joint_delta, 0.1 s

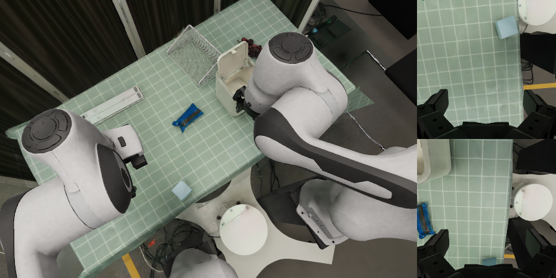R joints 14 -38 11 -158 12 120 53, 302 -98 274, -1 7 -100, -99 -14 0, 85. L joints 0 -40 1 -154 1 112 46, 322 259 304, -4 0 -100, -100 0 4, 85. Camera 141 113 964, 24 -12 -96, -47 -89 0

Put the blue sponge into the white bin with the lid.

R531538526494541547520500
